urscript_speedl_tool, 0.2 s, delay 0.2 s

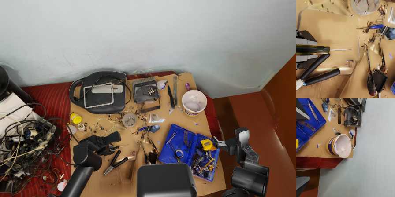R 360 1038 328, -25 58 77, 95 1 30, 107. L -211 1233 298, 32 94 9, 30 -1 -95, 22. Camera 1292, 0 89 45, 100 0 0

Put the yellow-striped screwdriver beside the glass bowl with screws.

speedl(in_tool([0.000, 0.000, 0.000, 0.00, 0.00, 0.00]), a=5) # right
rq_move(0) # right
speedl(in_tool([0.065, -0.114, 0.025, -0.04, 0.00, 0.10]), a=5) # left
rq_move(248) # left
